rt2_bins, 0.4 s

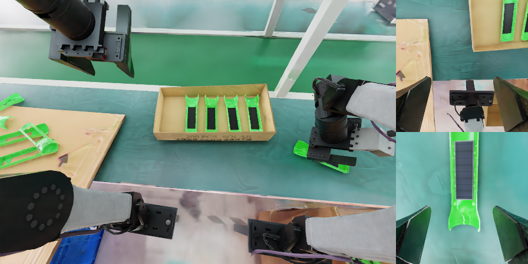R 269 -318 65, -9 -58 -81, -95 30 -12, 86. L 277 258 312, 44 1 -90, 3 -100 0, 87. Camera 23 28 549, 46 8 -88, 13 -99 -2

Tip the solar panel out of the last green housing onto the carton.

0 128 128 127 128 129 128 5 128 128 128 128 128 128 0
